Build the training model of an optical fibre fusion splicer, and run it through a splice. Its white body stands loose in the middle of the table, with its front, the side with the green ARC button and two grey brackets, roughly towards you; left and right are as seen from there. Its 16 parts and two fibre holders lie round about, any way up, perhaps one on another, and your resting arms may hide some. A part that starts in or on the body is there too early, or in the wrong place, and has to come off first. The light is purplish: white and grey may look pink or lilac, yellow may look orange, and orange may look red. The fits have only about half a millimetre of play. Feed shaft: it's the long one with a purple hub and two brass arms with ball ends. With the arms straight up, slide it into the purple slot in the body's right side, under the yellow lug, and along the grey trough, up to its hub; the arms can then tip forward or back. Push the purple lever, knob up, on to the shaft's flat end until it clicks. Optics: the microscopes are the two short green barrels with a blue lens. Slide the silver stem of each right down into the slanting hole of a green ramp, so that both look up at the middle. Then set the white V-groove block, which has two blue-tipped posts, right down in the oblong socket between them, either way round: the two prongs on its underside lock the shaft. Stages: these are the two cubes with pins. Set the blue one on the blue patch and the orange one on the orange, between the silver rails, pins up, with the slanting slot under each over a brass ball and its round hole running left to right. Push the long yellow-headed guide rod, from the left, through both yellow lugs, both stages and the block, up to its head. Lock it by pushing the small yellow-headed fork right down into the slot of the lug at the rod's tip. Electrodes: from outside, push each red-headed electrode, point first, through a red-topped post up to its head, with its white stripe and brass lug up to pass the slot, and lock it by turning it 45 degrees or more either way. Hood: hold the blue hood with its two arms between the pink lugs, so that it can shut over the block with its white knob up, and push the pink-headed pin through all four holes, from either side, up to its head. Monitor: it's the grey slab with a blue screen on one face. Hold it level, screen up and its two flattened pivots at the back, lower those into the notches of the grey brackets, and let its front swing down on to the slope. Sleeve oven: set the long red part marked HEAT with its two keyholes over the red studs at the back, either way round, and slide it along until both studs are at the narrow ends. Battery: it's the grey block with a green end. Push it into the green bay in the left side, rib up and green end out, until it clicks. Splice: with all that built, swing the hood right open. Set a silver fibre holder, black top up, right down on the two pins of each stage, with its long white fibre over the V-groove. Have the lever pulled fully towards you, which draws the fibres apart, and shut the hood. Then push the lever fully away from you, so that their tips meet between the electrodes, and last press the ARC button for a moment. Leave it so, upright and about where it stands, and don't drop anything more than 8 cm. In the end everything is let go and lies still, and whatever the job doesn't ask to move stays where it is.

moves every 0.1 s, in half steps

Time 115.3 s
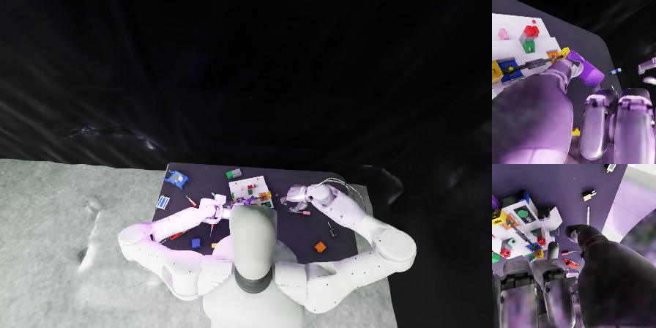C559 R561775355486598489567501426020e629698287 L509779362565515574575500434020e395741303

R525510494500504500500
R526510492
R524510491500504500500
R519508494e505500487
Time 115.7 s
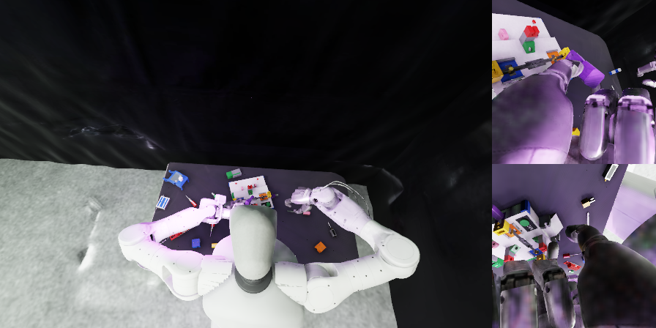C559 R566777354486598489565501424020e631700282 L509779362565515574575500434020e395741303

R521510494500504500500e504498489
R521512494
R522514493500504500500
R522514493
